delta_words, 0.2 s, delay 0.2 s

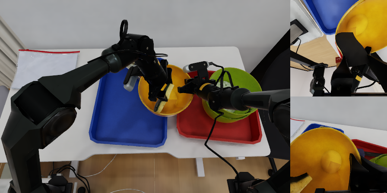R 176 653 398, -23 69 68, 96 5 27, 8. L 73 568 308, 42 90 -8, 30 -5 95, 55. Camera 849, 0 89 45, 100 0 0

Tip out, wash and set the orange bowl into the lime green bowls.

R right 1 up 1 cw 1 tipleft 1 close 8 L right 9 down 48 away 9 tipaway 4 cw 2 tipleft 1 close 37
